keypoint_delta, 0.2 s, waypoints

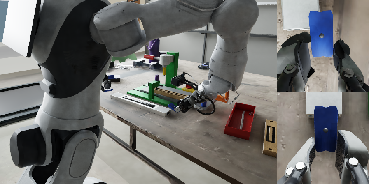R 179 399 830, -57 68 46, 63 0 78, 26. L -184 395 1085, 49 75 -44, -67 0 -75, 26. Camera 445, 0 36 93, 100 0 0

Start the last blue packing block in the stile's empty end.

R500501500516497521484498481 L494513540536483513500484475
